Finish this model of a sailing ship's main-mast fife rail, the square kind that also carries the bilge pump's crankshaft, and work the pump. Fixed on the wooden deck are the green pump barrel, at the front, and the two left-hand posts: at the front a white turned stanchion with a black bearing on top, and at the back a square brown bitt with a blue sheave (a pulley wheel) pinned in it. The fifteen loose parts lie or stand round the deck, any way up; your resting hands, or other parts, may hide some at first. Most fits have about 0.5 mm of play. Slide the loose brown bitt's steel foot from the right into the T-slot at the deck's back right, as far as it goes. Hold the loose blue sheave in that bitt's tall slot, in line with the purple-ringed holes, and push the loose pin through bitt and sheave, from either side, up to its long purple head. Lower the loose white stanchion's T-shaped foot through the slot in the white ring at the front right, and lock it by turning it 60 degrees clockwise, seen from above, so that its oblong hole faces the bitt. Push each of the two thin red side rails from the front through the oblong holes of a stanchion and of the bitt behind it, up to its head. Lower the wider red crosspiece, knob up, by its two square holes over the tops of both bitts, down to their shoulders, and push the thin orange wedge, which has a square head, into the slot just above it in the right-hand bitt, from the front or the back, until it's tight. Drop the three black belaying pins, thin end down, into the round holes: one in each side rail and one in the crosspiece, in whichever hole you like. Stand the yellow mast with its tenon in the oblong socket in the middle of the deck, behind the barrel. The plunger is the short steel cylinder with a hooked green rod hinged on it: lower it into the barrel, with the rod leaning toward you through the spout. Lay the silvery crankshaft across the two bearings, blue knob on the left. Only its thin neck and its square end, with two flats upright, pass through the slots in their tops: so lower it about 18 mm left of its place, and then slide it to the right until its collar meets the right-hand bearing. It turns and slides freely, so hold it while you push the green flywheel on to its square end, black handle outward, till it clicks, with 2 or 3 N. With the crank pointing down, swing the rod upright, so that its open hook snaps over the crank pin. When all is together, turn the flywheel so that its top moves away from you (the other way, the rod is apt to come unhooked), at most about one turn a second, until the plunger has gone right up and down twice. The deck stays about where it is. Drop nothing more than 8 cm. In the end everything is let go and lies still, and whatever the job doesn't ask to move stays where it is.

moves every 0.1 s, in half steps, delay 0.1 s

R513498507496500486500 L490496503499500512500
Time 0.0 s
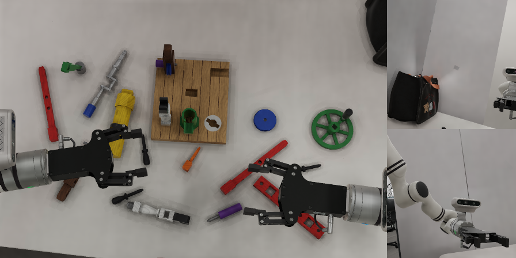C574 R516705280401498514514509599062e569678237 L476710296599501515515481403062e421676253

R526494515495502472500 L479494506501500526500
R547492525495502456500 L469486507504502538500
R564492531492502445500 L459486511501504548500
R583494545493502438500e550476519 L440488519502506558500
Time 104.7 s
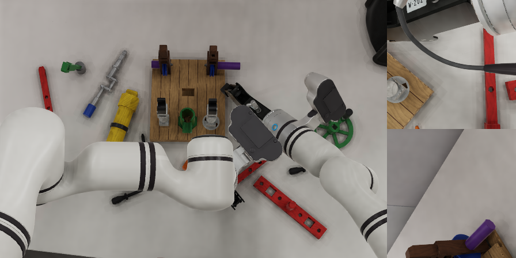C574 R510745336449556565548582468000e571677237 L510749288511599509561501421029e450654279

L504516500e506494503
L502510500e505488506
L502506502
L500510504
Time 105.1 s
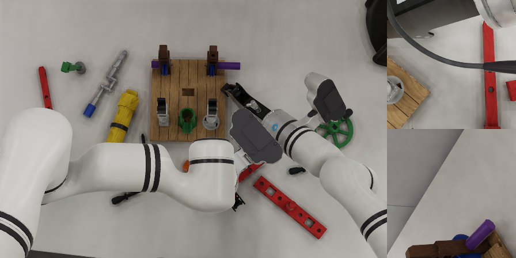C574 R510745336449556565548582468000e571677237 L510752288511599509561500421029e451654278

L500514500
L502512498
L502506498
Le500494504
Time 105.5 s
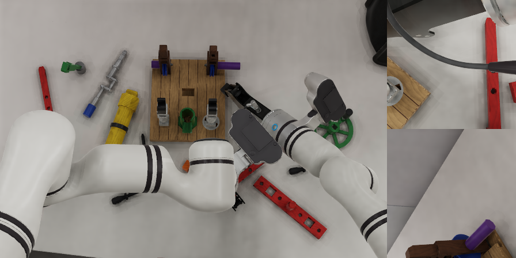C574 R510745336449556565548582468000e571677237 L510753288511599509561500421029e451654278

L500502500500500498471
L500500502500500498471
L500502502500498500483
L500502500500498500486
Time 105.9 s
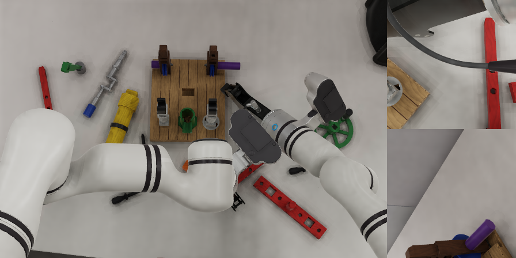C574 R510745336449556565548582468000e571677237 L510754288512599509561500421015e451654278

L500502500500500500486
L500502500500500500486
hold
hold
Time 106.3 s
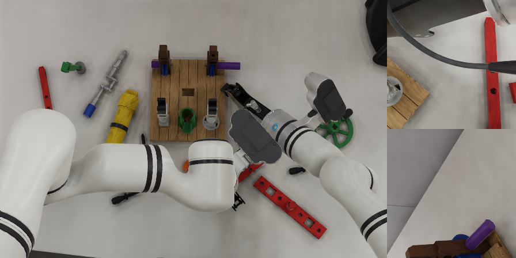C574 R510745336449556565548582468000e571677237 L510754288512599509561500421015e451653278

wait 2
L500492500
L500482500
L497468492500498500490
L496462486500494502490
L490466461496482504490
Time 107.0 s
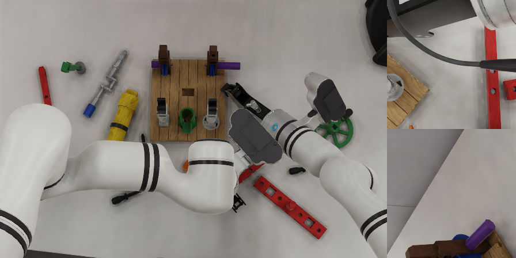C574 R510745336449556565548582468000e571677237 L510749287511599509563500422015e451652279

Re513492509 L485472435495470507490
Re515490510 L480472430495458507490
R507498505 L481466434496448504490
R498514504 L479462456498446502490
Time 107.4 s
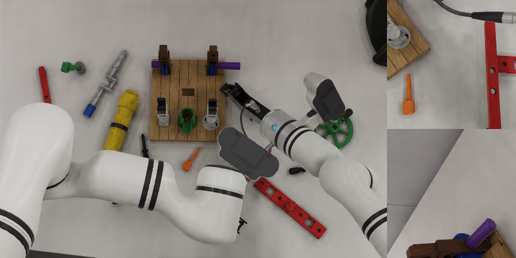C574 R510745337448556565548582468000e572676238 L507743274506600508582500442015e452652279

R492530505 L481462472500446500490
R486522502 L484464502504446500490
R484508498 L488466519508452499490e505484508
R492504501 L492476539510462499490e503478512
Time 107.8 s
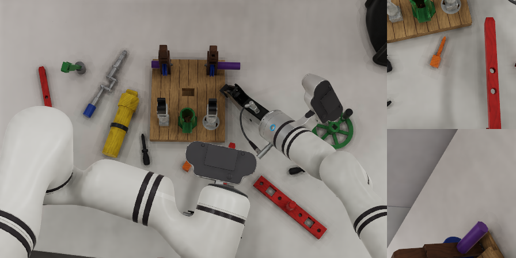C574 R510749337449556565548582468000e568677239 L504735271502599510598500480015e453652279

R498506500 L497484547510472499490
R496506500 L498504538506482499490
R496506502 L499522526
R496506500e503494512 L499518512
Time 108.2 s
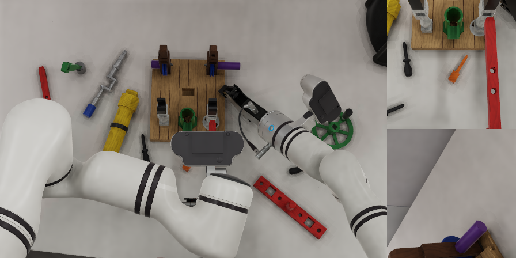C574 R510750338449556565548582468000e566677239 L503734279501599516600500497015e453650280

R496506500e505494511 L500506502
R504508504 Le505482508
R506510503 Le505480510
R506510499 L502496502
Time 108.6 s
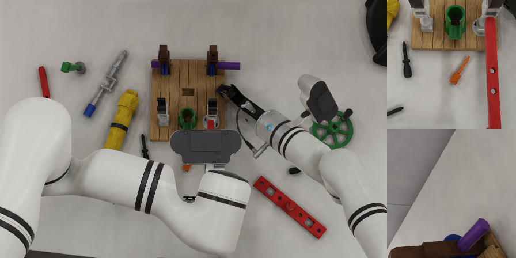C574 R508750338448555565547582469000e565677240 L503735279501599516600500498015e452649280

R506510497
R506510497
R506510497
R506510497
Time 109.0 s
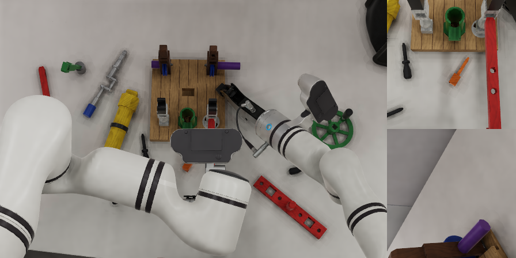C574 R508750338448555565547583469000e565677240 L503735279501599516600500498015e453649281

R506510495
R506510495
R506510495
R506510495
R506510495
R506510495
R506510495
R506510495
R506510495 L500500504500500500507
R506510495 L499500506
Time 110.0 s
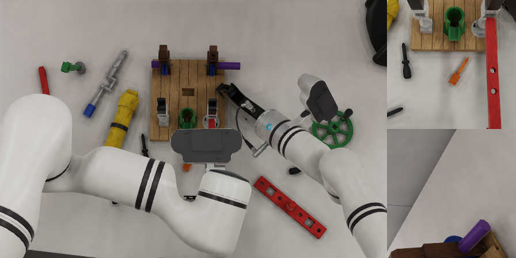C574 R508750338448555566547583469000e565677240 L503735279501599516600500498015e453648281

R506510495 L499500508
R506510495 L501502508
R506510495 L501502510
R506510495 L501500510e505484506
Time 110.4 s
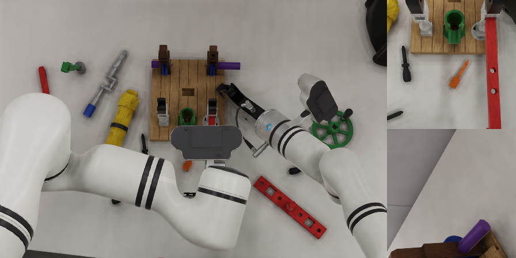C574 R508750338448555566547583469000e565677240 L503735281501599516600500497015e453647281

R506510495 L499498510e505482508
R506510495 L499498512
R506510495 L499500508
R506510495
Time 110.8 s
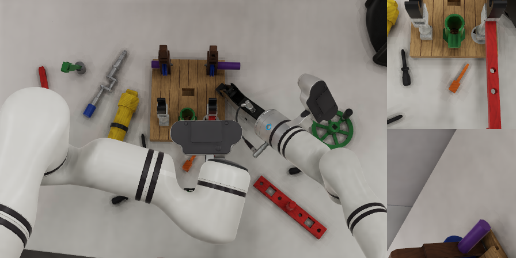C574 R508750338448555566547583469000e565677240 L503735282501599516600500498016e452645282

R506510495
R506510495
R506510495
R506510495
R506510495
R506510495
R506510495
R506510495
R506510495
R506510495
R506510495
R506510495
R506510495
R506510495 L499500512
R506510495 L500500520
R506510495 L500500520
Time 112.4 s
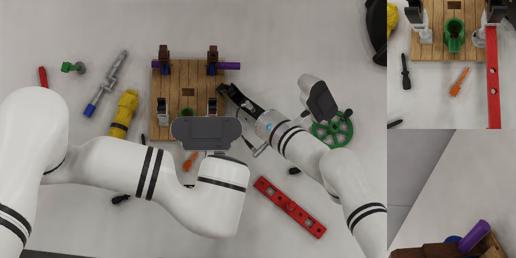C574 R508750338448555566547583469000e565677240 L503735284501599516600500497016e452645282

R506510495 L502500514
R506510495 L501500510
R506510495 L501502510
R506510495 L501502510e506488503
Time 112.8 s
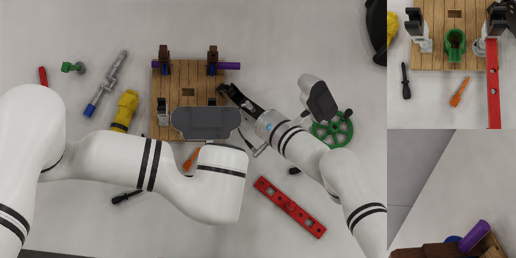C574 R508750338448555566547583469000e565677240 L503735288501599516600500498016e452644283

R506510495 L501500508e506488503
R506510495 L501500508
R506510495 L500500504
R506510495
